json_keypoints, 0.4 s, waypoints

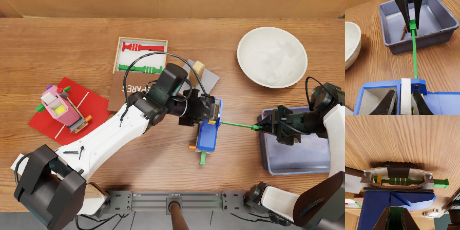R 222 -252 155, 10 57 -82, -99 16 -1, 11. L 253 -99 198, -4 -87 -49, -96 16 -21, 11. Camera 55 23 816, 30 -1 -95, 0 -100 1
{"right": {"points": [209.9, -320.3, 252.7, 237.4, -254.5, 154.9, 206.5, -249.5, 154.6]}, "left": {"points": [257.4, 5.1, 257.4, 237.9, -96.7, 194.9, 268.0, -101.7, 201.4]}}

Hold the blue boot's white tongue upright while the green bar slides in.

{"right": {"points": [211.3, -313.4, 252.5, 233.5, -246.5, 154.9, 213.8, -243.1, 154.8]}, "left": {"points": [257.8, 5.1, 256.8, 243.6, -97.5, 195.4, 262.9, -100.7, 199.5]}}
